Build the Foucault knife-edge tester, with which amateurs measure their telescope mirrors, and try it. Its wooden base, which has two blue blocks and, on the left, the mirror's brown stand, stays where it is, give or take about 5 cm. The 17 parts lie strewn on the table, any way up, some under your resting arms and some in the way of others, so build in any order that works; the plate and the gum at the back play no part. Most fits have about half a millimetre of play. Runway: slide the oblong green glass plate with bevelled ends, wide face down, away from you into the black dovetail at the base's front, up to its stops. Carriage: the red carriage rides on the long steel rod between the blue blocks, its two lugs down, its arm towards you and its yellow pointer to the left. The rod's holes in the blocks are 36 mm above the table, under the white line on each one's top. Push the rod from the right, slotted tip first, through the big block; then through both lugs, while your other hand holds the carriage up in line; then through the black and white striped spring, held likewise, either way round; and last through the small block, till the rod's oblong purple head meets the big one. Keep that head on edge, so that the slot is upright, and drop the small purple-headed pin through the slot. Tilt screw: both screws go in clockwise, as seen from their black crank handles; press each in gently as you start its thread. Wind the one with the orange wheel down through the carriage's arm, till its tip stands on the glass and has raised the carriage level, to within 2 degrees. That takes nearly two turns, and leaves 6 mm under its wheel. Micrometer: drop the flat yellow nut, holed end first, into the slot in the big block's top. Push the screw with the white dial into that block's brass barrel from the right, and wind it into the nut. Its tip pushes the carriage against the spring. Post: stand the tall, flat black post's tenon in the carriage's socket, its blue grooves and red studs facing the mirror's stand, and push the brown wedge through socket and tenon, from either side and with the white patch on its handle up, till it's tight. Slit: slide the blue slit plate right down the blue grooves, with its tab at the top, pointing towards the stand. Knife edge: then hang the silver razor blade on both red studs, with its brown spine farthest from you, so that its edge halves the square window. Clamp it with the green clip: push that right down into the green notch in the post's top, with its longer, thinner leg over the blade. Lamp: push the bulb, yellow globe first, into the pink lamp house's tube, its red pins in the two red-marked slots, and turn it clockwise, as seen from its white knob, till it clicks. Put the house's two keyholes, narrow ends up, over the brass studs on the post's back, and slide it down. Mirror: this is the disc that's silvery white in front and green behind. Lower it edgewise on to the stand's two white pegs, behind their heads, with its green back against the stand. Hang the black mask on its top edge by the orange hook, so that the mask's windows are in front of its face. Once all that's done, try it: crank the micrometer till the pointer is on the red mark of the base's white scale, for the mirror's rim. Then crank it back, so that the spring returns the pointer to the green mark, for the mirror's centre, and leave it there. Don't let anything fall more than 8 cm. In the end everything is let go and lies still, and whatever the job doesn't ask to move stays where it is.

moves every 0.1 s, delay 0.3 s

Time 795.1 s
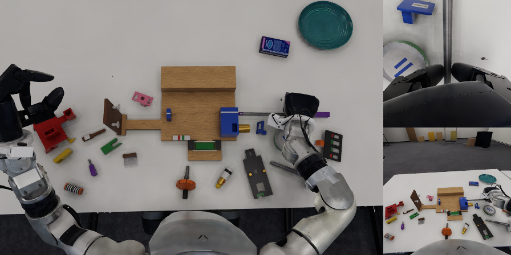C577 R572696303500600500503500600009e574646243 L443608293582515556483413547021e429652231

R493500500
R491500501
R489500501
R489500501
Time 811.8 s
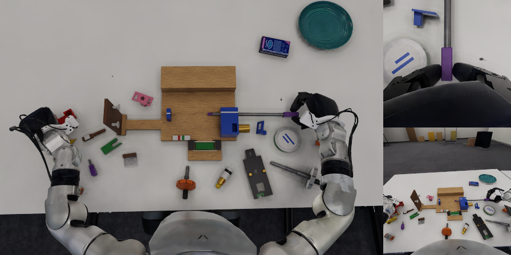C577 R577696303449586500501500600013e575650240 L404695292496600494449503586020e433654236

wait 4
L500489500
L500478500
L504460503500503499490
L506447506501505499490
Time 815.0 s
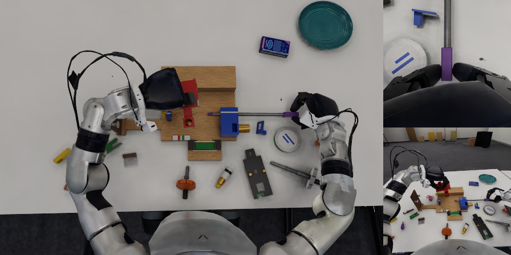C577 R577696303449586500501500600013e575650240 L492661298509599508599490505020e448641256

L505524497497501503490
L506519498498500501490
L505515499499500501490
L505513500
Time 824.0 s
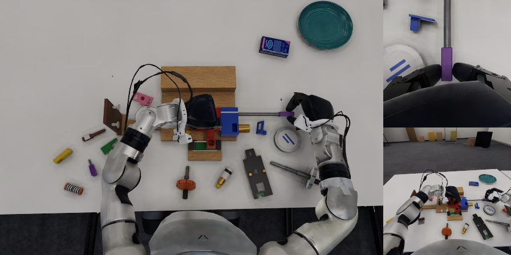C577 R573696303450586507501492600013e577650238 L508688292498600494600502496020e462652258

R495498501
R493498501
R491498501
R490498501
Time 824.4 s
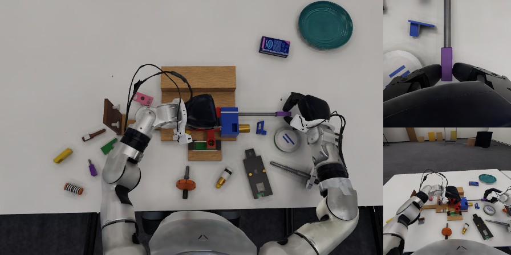C577 R571696303451587507501492600013e577650238 L508688292498600494600502496020e462652258

R488498501
R485498501501498502491
R485498501500497503491
R483498501500497503491
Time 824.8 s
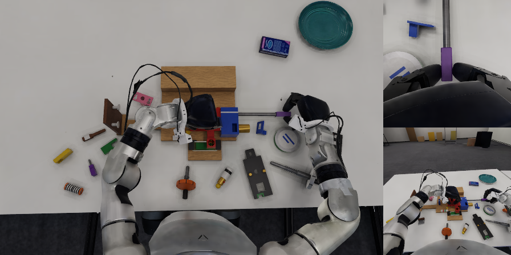C577 R571696303452587509503492600013e577650237 L508688292498600494600502496020e462652258

R481499501500497503491
R482499501501497503491
R481499501501496503491
R479498501501496503491
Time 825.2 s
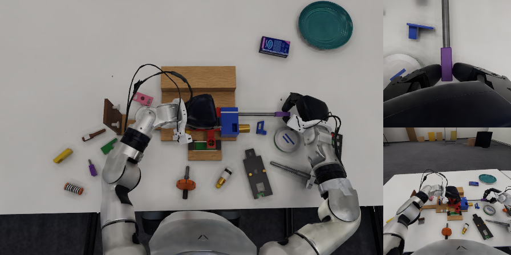C577 R570696303453588509504492600013e578650237 L508688292498600494600502496020e462652258

R483499501500497503491
R486498501500497503491
R489498501501497503491
R489498501501497503491
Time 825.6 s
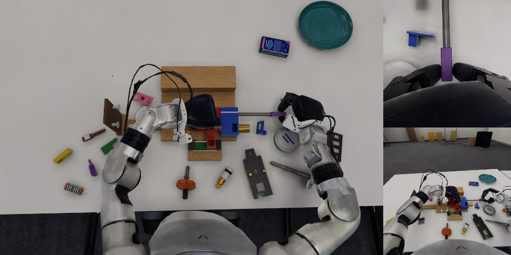C577 R567696303453588509503492600013e577650237 L508688292498600494600502496020e462652258

R489498501501497503491
R490498501501497503491
R492498501501498502491
R496498501
R498499501
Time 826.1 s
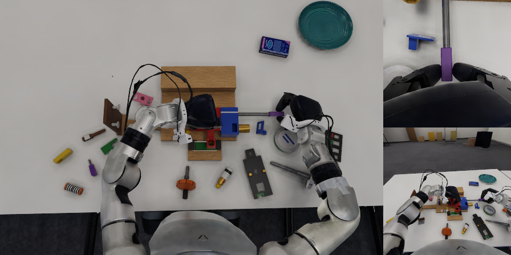C577 R565696303451587508502492600013e577650238 L508688292498600494600502496020e462652258

hold
hold
hold
L500501499502500500490
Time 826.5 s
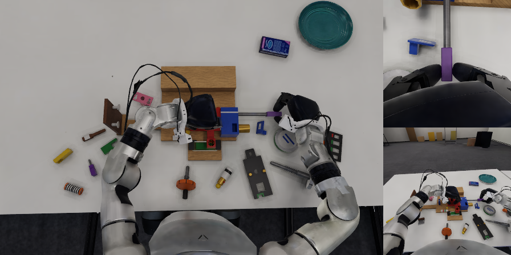C577 R564696303451587508501492600013e577650238 L508688292498600494600502496020e461652258

L500502499505500500490
L500503499507500500490
R505499500 L500503499508500501490
R505500500 L500502499505500501490
R505500500 L500501500503500501490
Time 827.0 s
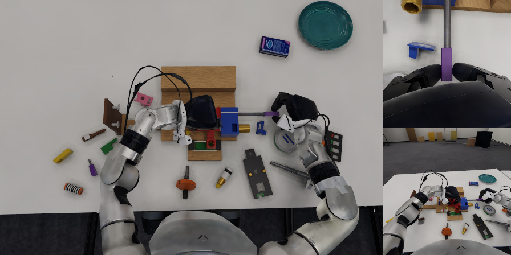C577 R563696303449586508500491600013e577650238 L508688292499600497600501496020e460653257

R505500500
R504500500
R504500500
R503500500
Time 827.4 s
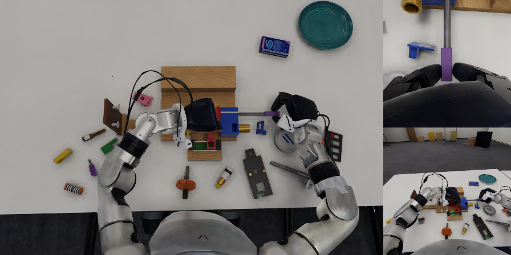C577 R563696303449586508500491600013e577650238 L508689291499600502600502496020e458655256

R503500500
R502500500
hold
hold
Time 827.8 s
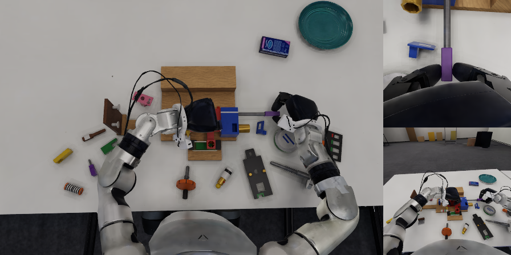C577 R563696303449586508500491600013e577650238 L508689291498600503600502496020e458655256

L499500500500500500518
L500500500500500500518
L500500500500500500512
L498501500500499501509
L498502500500499501507
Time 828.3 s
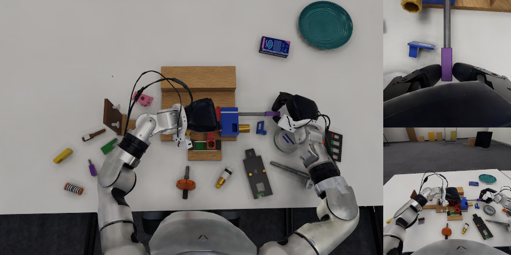C577 R563696303450586508500491600013e577650238 L508689291499600503600502496021e458655256

L498502500499500501506
L497502500499500501505
L497502500
hold
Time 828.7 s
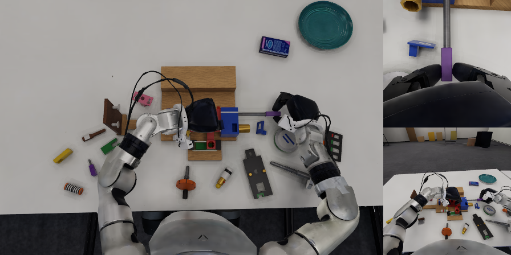C577 R563696303450586508501491600013e577650238 L509689291500600503600501496027e458655256

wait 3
L500488500
L499477500
L485468497498498495500
L471465495496496491500
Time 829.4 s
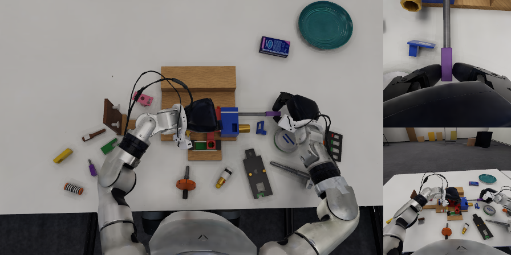C577 R563696303450586508501491600013e577650238 L508689291498600503600502496027e458655256

L453466492495493486500
L446469488495492483500
L441471485497489482505
L441471484499487482505
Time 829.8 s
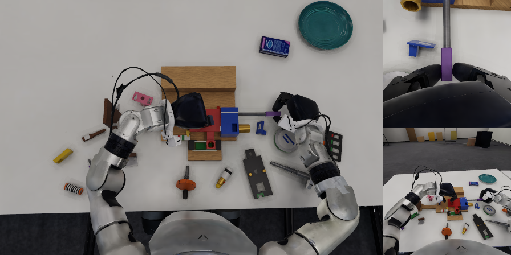C577 R563696303450586508501491600013e577650238 L499680292502600501600498501027e451652254

L441473483500484484505
L440476482501482485505
L440482479500479488505
L438486478500477490505
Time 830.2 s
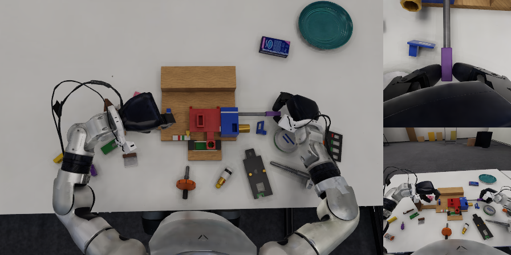C577 R563696303450586508501491600013e577650238 L478673288517599497597484516027e437650244

L438493475499475493500
L439499473498475495500
L442508470495474498500
L445515469494474500500
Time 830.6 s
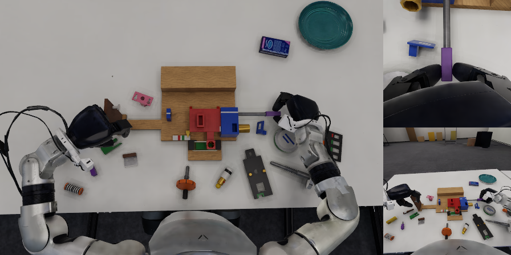C577 R563696303450586508501491600013e577650238 L452669280529596500585474545028e426645226

L450525467492474501500
L454531466490475503500
L461537466488477504500
L467540466487479504500e503513482
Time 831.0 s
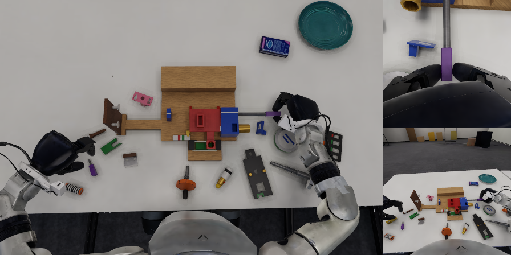C577 R563696303450586508501491600013e577650238 L432675267531595500566478572028e424640213

L475537471489483504500e503514486
L479532475489486504500
L486526482492491504500
L491525485494494502500
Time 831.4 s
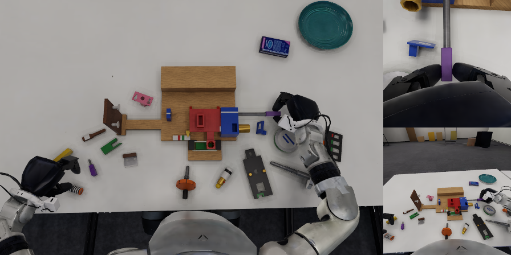C577 R563696303450586508501491600013e577650238 L421688256530595495546491588028e424642206

L494517489496497502500
L494509492496498502500
L495504492496498501500
L496503493497498501500
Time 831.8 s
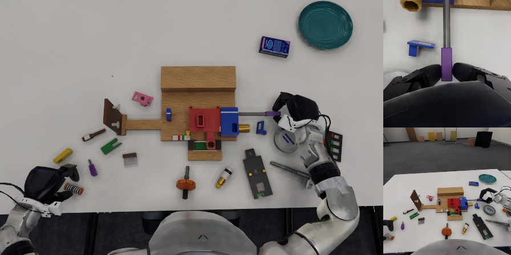C577 R563696303450586508501491600013e577650238 L418696252528596491538497592028e425646204

L496503493498498501500
L496502494498498501500
L497501497
L497501497
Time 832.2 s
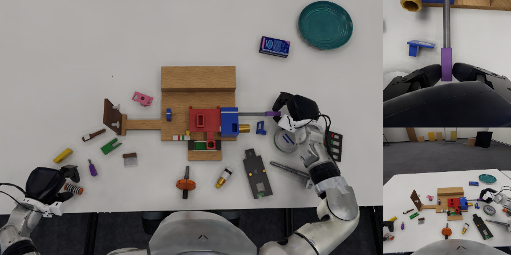C577 R563696303450586508501491600013e577650238 L417698251527596490538499593028e425646204

L498500498
L499500498
hold
hold
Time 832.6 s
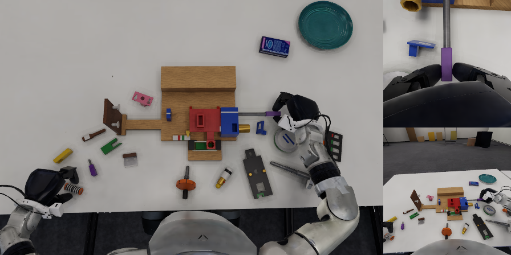C577 R563696303450586508501491600013e577650238 L417698251527596490537500593028e425646204

hold
L500503500
L501506501
L501506501
L502508499
L501508499
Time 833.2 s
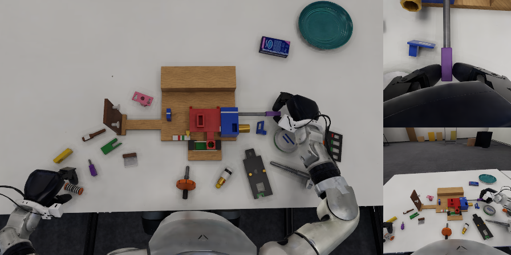C577 R563696303450586508501491600013e577650238 L416698250526596489536500593028e425646204

L502507499
L502507499
L503509499
L502507499
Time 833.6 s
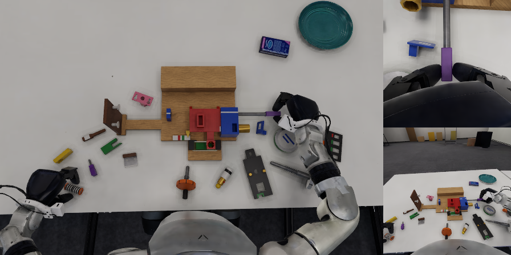C577 R563696303450586508501491600013e577650238 L416700251526596489536501593028e425648205

L501508499
L501508500
L502507500
L502505499
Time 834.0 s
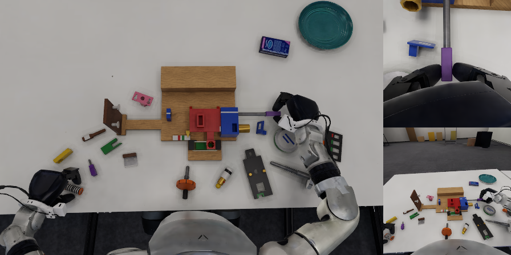C577 R563696303450586508501491600013e577650238 L417702250526596489536501593028e426649205

L502503499
L502502499
L502502499
L502502499
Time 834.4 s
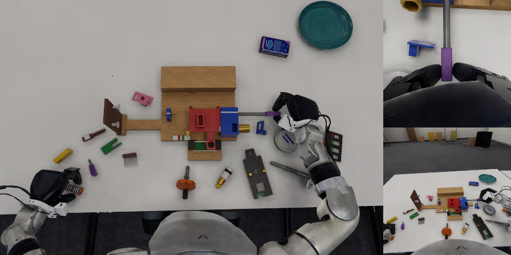C577 R563696303450586508501491600013e577650238 L417703251526596489536501593028e426650206

L501502499
L501502499
L500500500
hold
L500499500
L500498499
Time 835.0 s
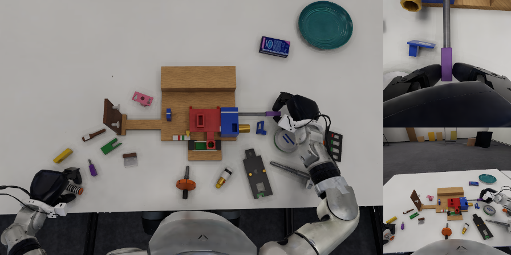C577 R563696303450586508501491600013e577650238 L417703251526596490536500593029e426650206

hold
L500498500500500500475
L499499500500500500475
L500498501501500500485
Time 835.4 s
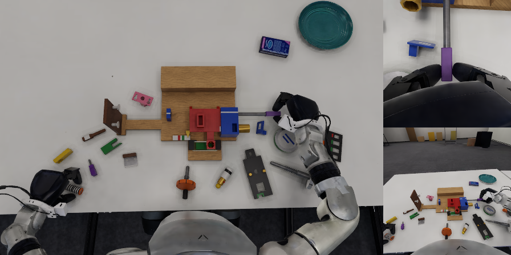C577 R563696303450586508501491600013e577650238 L417703251527596489536500593029e426650206

L500498501501500500493
L500498501501500500493
L499498502501500500493
L499498502
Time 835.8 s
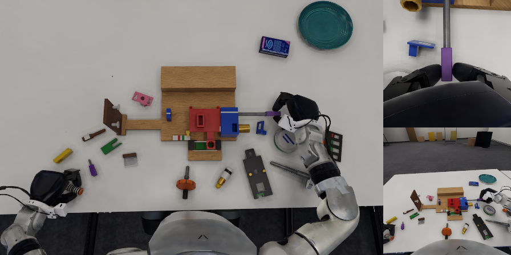C577 R563696303450586508501491600013e577650238 L417704250527596489536501593018e426650206

hold
hold
hold
hold
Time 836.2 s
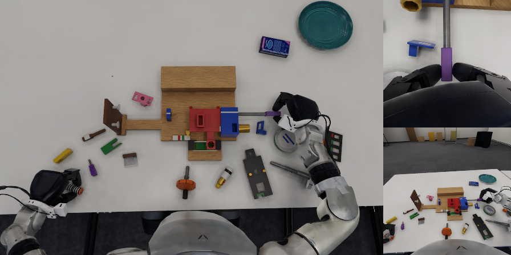C577 R563696303450586508501491600013e577650238 L417703250527596489537500593018e426650206

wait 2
L500495500
L501490499
L501484500
L503480502
L503486503
L503493503
